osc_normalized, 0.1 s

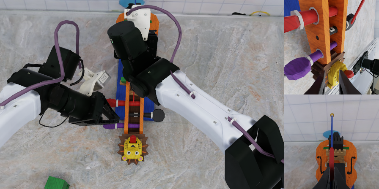R 521 16 213, 92 3 -39, 2 -100 -4, 5. L 297 66 144, -3 -73 -68, -19 -67 72, 16. Camera 1 8 841, 47 -2 -88, 1 -100 2

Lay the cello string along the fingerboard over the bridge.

[-0.023, -0.005, -0.063, -0.017, 0.015, 0.000, 1.00, 0.000, -0.003, 0.005, -0.011, 0.011, 0.002, 0.66]
